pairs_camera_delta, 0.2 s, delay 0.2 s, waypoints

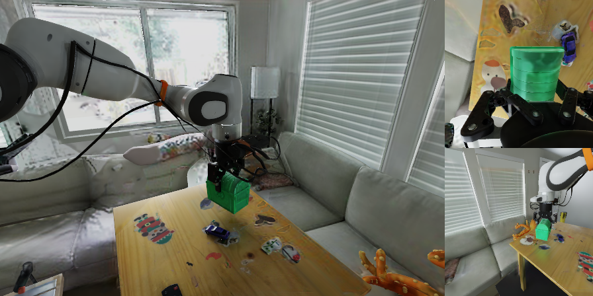R 17 125 724, 2 93 36, -71 27 -65, 81. Camera 480, -2 -93 -37

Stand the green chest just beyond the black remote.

position x=+1 y=-2 z=-6 rotation rx=+0.5 ry=-0.2 rz=+0.0 grip=-40
